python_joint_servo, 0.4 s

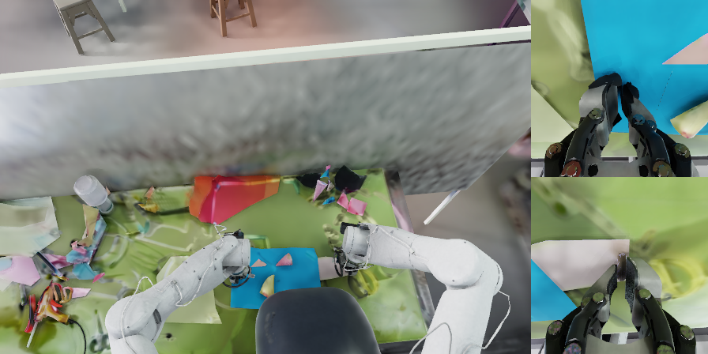R joints 25 -60 -60 -91 74 36 22, 403 -245 18, 0 0 -100, -29 -96 0, 8. L joints 19 -62 -3 -81 5 47 -68, 415 127 13, 0 0 -100, -8 -100 0, 0. Camera 76 40 1271, 50 -3 -87, -10 -99 -2
right.servo_j([0.442, -1.040, -1.053, -1.597, 1.295, 0.621, 0.389])
right.gripper.move(0.008)
left.servo_j([0.328, -1.088, -0.057, -1.416, 0.081, 0.825, -1.184])
left.gripper.move(0.000)

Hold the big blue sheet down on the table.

right.servo_j([0.495, -0.952, -1.145, -1.598, 1.199, 0.536, 0.456])
right.gripper.move(0.000)
left.servo_j([0.335, -1.092, -0.054, -1.409, 0.084, 0.818, -1.178])
